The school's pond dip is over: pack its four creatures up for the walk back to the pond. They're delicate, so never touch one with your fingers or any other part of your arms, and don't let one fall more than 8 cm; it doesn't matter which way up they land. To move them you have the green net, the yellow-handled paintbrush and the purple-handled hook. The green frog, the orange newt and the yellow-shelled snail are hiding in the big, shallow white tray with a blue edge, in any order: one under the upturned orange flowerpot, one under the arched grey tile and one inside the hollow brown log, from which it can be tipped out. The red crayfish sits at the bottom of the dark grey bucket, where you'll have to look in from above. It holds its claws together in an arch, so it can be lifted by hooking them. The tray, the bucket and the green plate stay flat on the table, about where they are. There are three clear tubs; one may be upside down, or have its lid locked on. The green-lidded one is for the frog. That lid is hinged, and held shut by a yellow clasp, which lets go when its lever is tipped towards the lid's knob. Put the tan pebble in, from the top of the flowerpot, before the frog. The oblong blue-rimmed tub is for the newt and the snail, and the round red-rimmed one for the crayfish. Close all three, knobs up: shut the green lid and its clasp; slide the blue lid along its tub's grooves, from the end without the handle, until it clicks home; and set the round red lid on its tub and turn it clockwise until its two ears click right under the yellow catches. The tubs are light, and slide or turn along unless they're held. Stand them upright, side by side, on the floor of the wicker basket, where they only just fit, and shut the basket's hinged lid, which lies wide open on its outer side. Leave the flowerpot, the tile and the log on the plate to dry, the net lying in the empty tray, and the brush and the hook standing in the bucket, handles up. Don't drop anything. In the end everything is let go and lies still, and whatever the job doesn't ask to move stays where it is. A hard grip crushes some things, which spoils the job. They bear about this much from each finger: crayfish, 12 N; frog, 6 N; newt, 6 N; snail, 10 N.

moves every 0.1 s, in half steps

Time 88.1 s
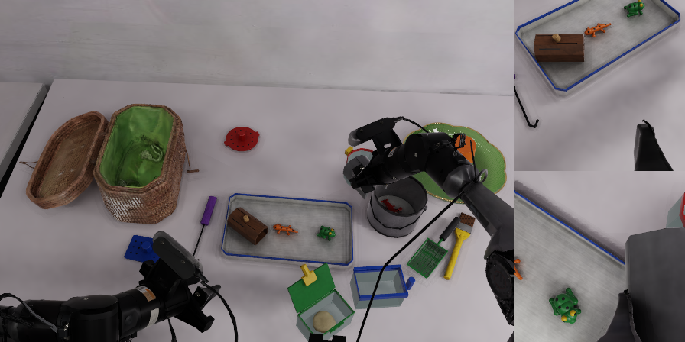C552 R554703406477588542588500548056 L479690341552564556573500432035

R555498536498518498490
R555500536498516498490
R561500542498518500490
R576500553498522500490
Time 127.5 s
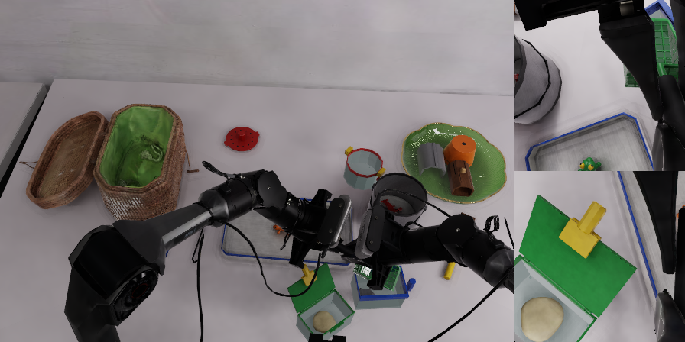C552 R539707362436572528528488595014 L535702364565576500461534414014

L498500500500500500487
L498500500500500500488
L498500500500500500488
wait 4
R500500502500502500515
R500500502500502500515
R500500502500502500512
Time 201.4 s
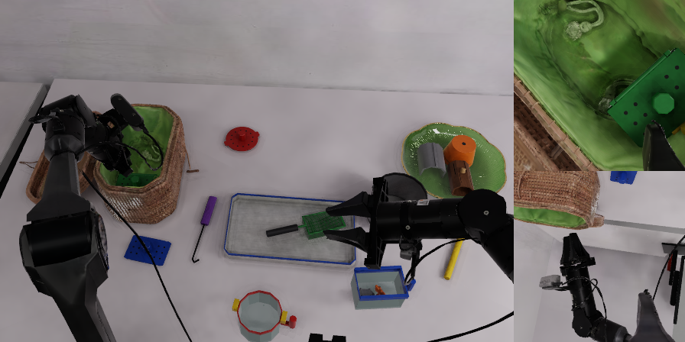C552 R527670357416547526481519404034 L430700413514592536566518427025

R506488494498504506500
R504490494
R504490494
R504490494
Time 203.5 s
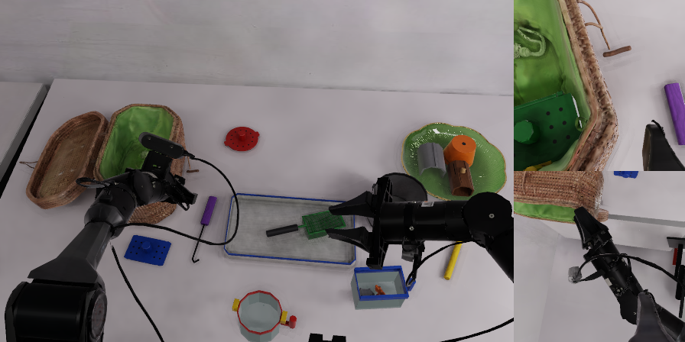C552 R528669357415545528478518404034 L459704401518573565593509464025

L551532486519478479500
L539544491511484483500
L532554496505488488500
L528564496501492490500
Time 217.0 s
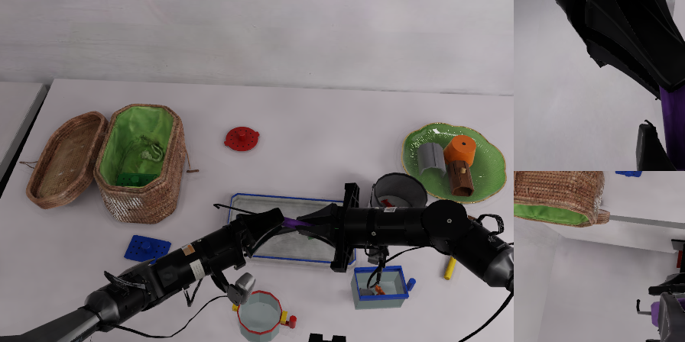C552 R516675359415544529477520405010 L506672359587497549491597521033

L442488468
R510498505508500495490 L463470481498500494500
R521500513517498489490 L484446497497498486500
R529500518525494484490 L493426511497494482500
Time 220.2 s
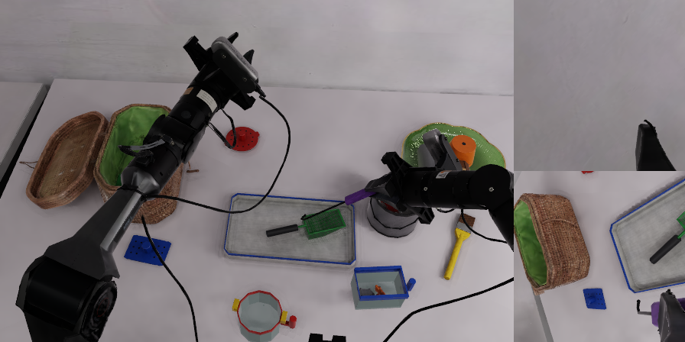C552 R548675379443566549558574467010 L492634424540496592567570474033

R538496525522486468490 L485514577471488484500
R534496524518488473490 L487514567473490486500
R540496525520486469490 L487524569471488484500
R544496527522482464490 L487530575467486482500
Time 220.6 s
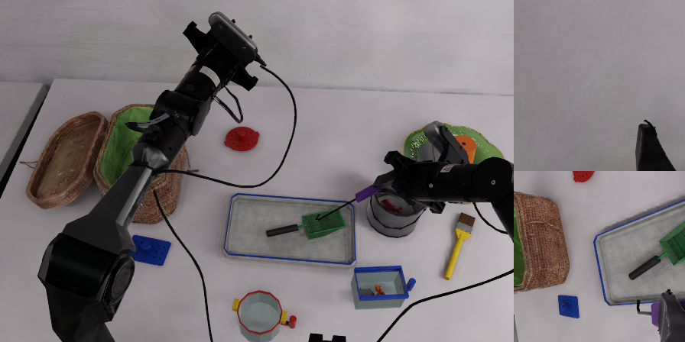C552 R552676382448570550571568479010 L491635435534506594575558469033

R548496529521480462490 L485546579463484481500
R548496529521480462490 L483562577461484483500
R540494523518484469490 L486556559469488488500
R536494522516486471490 L489566545471490490500
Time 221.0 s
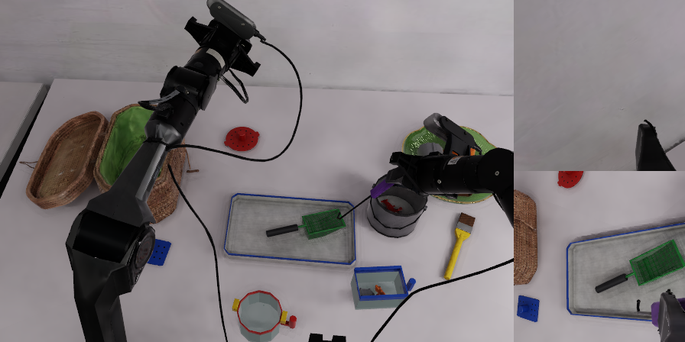C552 R558676385455573551583556493010 L490643446528521594582545465033

R536494522514486471490 L491574537471490490500
R538494523514486471490 L491584537471490490500
R538494523514486471490 L490592531472492494500
R538494523514486471490 L492596523472494496500
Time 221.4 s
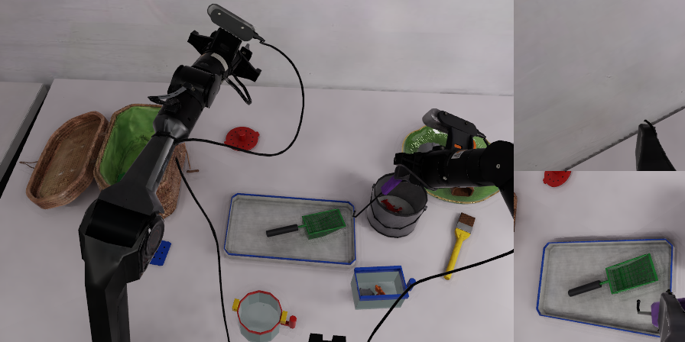C552 R562676388461576552590544503010 L489656451525534591586535463033

R538494523514486471490 L493596519474494496500
R531494518510488477490 L493574513480494497500
R531494518510488477490 L493580511478494498500
R531494520510488475490 L491588511476496500500
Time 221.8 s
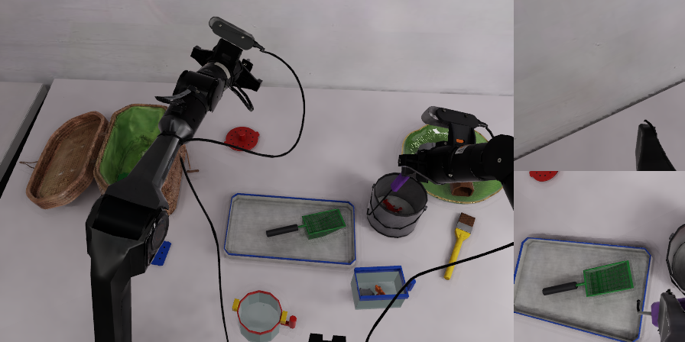C552 R565676390465578552593534512010 L489667453524543587588528462033

R536494522510486473490 L491600513474496500500
R531492518508490477490 L491584509478496500500
R531492518508488477490 L493586509478496500500
R533492520510486475490 L493588509478496500500
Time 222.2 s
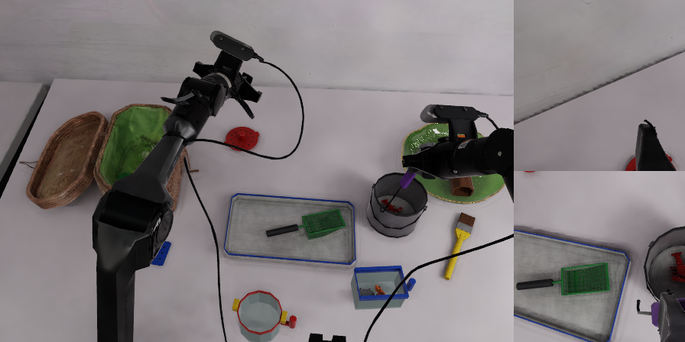C552 R569677392470580552595523521010 L489679455523552582589523460033

R538492521510484471490 L493598511474496498500
R531492518508490477490 L493578509480496499500
R531492518508490477490 L493576509480496499500
R533492518508488475490 L493574511480496497500
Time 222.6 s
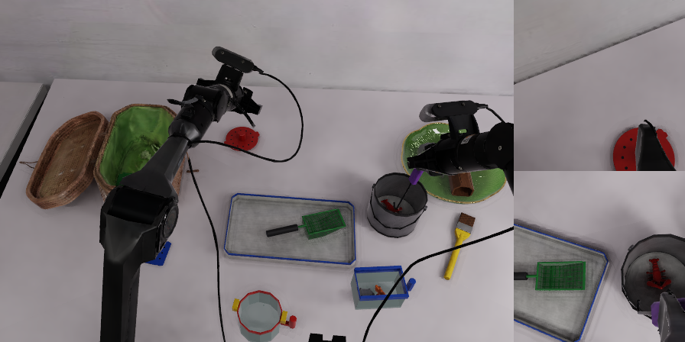C552 R572677394475582552595511529010 L489693456522561576590517460033

R538492521508484473490 L493584513478496498500
R531492518506488478490 L491568509482496497500
R523492512507494485490 L493572509480496499500
R515492507505500492490 L493576509480496499500
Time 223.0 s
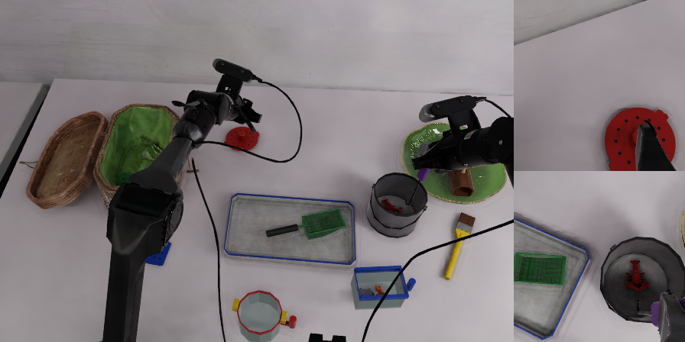C552 R575677396478583551594503535010 L488704457522569569591511460033

R512492505506502496490 L493582511478496498500
R512492505506502496490 L492570507480496497500
R510492505506502496490 L492562507482498499500
R510492505 L492552505486498499500
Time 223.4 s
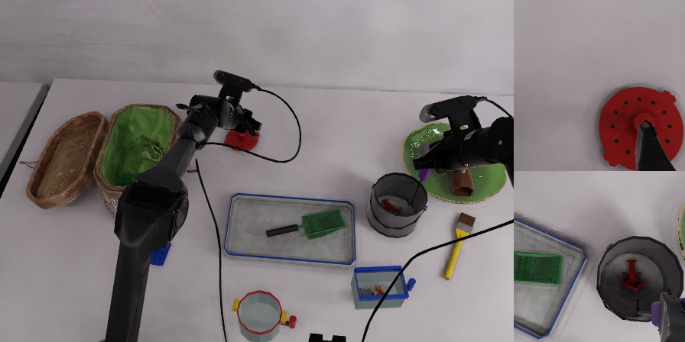C552 R576677396480583552594501535010 L488716458522575562592506461033

R506492506 L492544505488498499500
R504492504 L492540505488498501500
R502494502 L494534504490498501500
R500494500 L494528502492498501500
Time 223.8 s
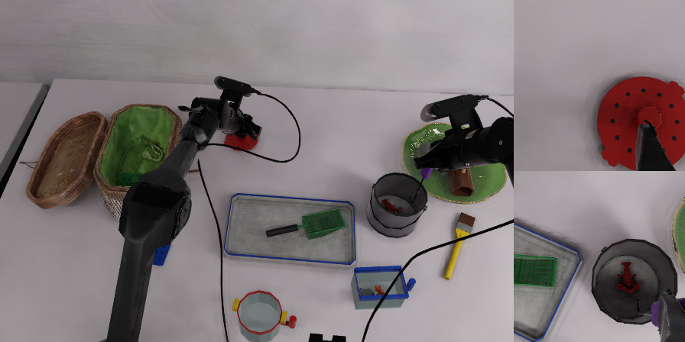C552 R577677397481583553594500535010 L488722459521578558592503462033

R500496500 L492524501494500500500
R500496500 L492522501494500500500
L492522503494500500500
L492522503494500500500
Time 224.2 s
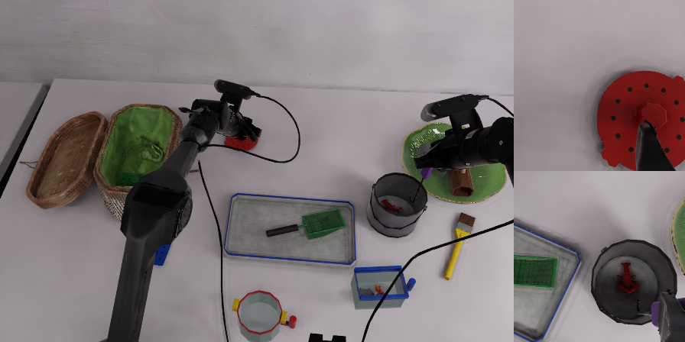C552 R577677397481582553594500535010 L488725459522580556593501463033

L492518501
L494512500
L494506500
L494504500
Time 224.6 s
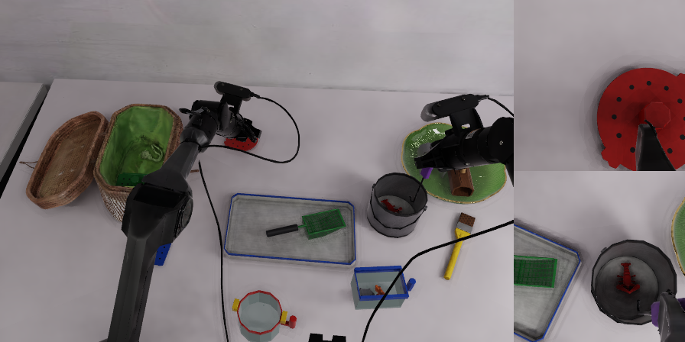C552 R577677397481582553594500535010 L488726459522580556593500463033

L494504498
L494504498
L494504498
L496504498
hold
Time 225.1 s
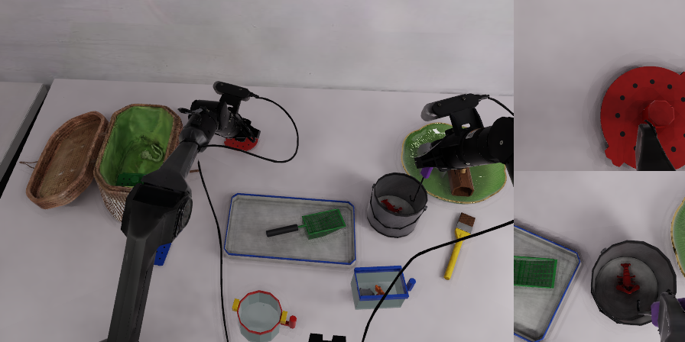C552 R577676397481582553594500535010 L487726459522580555593501463033

hold
hold
R502518498498500502490 L503518510498500500500
R504534496496500504490 L508536522
R504550496 L510544527
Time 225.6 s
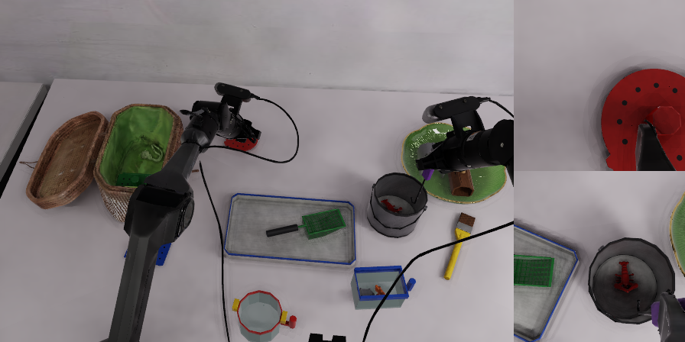C552 R578679397481583553594500534010 L488730461522581555593501462033

R498560498 L510544527
R496560498 L509526519
R496556500 L507512512
R496550500 L502500506
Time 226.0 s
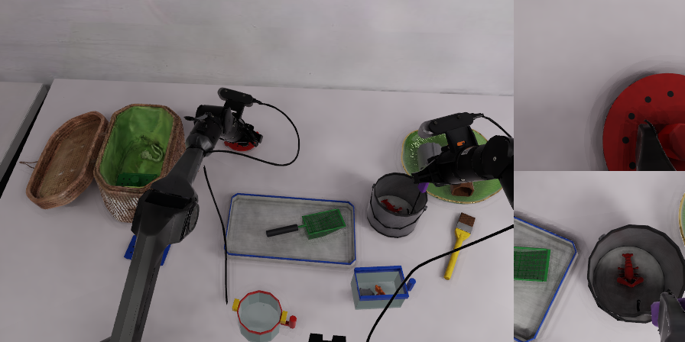C552 R578688396480583552594501534010 L489736464522582554592500462033

R496544500 L500494506
R496542500 L500492504500498500491
R496542500 L502494504500498500491
R496544498 L500496502500498500471
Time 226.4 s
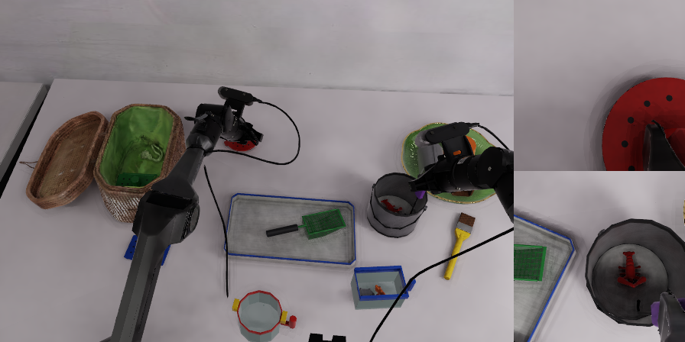C552 R578693396480582553594500534010 L489735464522582554593500462021

R496546498 L500496502502500500476
R496536498 L498496502502500500484
R496526500 L500498502502500500484
R491518511 L500498502502500502484
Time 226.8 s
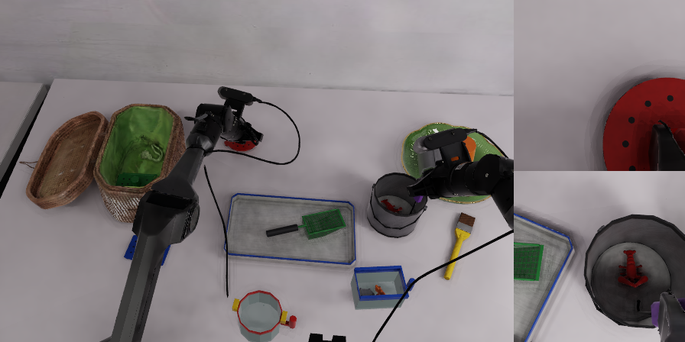C552 R578696396480582554594500534010 L489735464522582554593500462018

R487516519
R484514525496498502490
R482512527
R482512527
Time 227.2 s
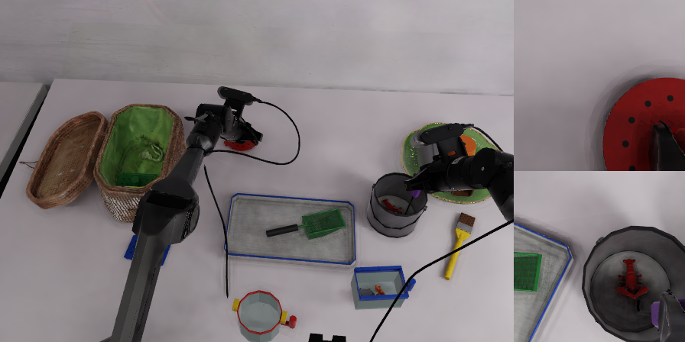C552 R577696400480582554594501534010 L489735465521581554593500463018

R482514525
R485514517
R489514509
R492514503
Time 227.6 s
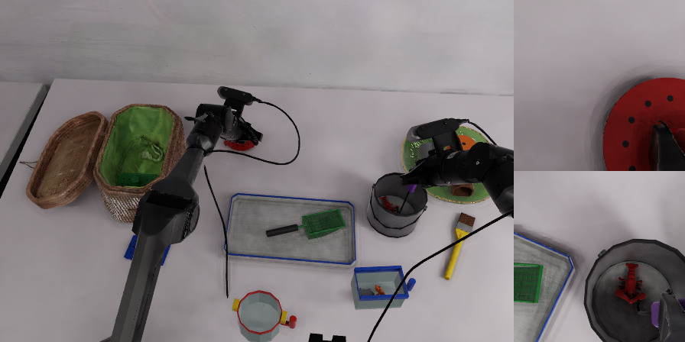C552 R576696403479582554594501534010 L489735465521581554593501463018

R492514503
R492506501
R492496499
R494486496
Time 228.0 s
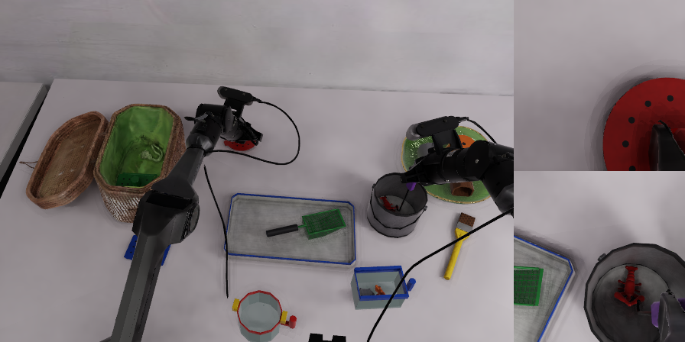C552 R576695403479581554594501534010 L489735465521581554593501463018

R496482494
R496480494
R496478494
R494474496
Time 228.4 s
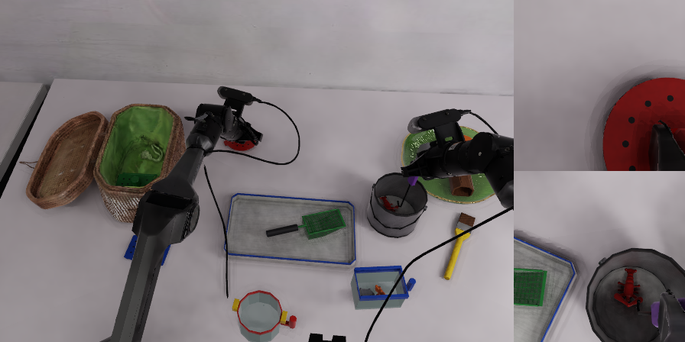C552 R576691404479582554594501534010 L489735465521581554593501463018

R494472498
R494472500
R492476501
R492484501
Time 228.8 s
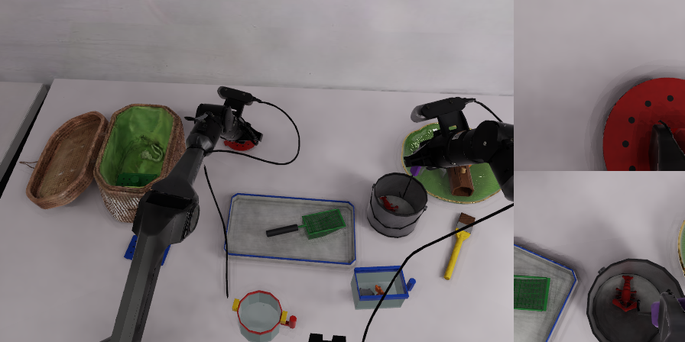C552 R575684405479581555594501534010 L489735465521581554593501463018

R494498498
R494502498494498498490
R494502498494498498490
R492498499
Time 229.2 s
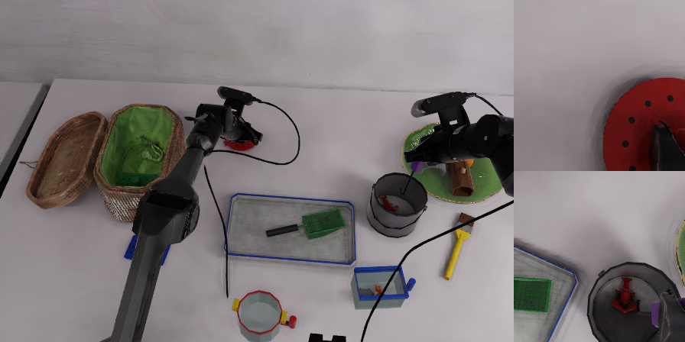C552 R575682405480581555594500534010 L489735465521581554593501463018

R492496501
R494498498
R494504498
R496510496
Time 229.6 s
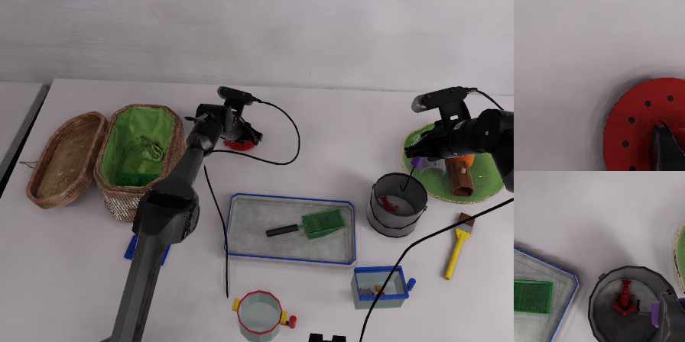C552 R575680406480581555594500534010 L489735465521581554593501463018

R496512496
R496514496
R496514496
R496514496
R496512498
R496508498
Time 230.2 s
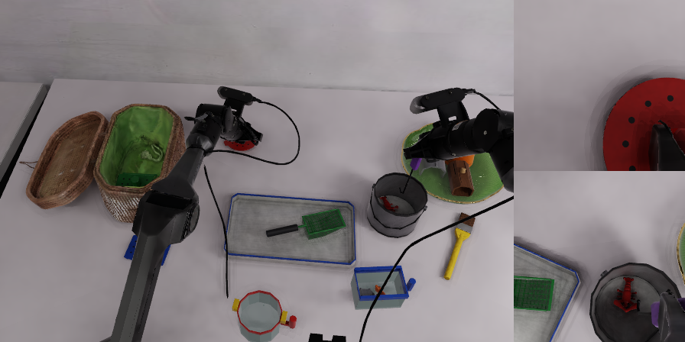C552 R574681405479582553594501535010 L489735465521581554593501463018

R498504498
hold
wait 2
R499510482502512502490
R498522464502522502490
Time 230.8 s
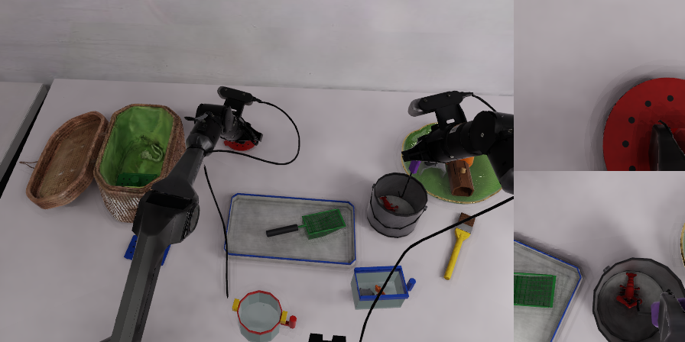C552 R574684403481583552595502532010 L489735465521581554593501463018

R499532458504528502490
R500530464508528499490
R501532482508518499490
R502532494508510501490
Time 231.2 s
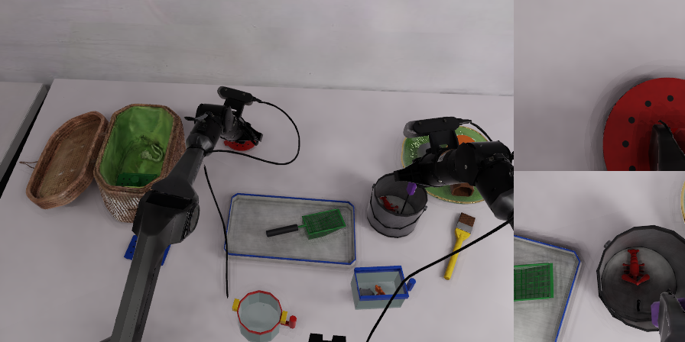C552 R574691398488584553598501520010 L489735465521581554593501463018

R502520502508502501490
R500514504508500501490
R500510504508500501490
R500510504506500500490
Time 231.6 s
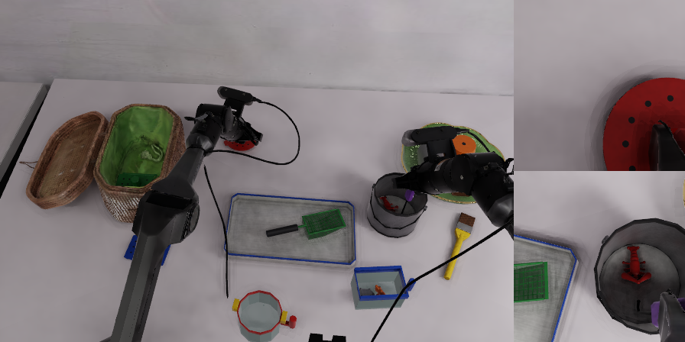C552 R574696397489583554598501519010 L489735465521581554593501463018

R500504504
R498504504
R500508504
R500512504
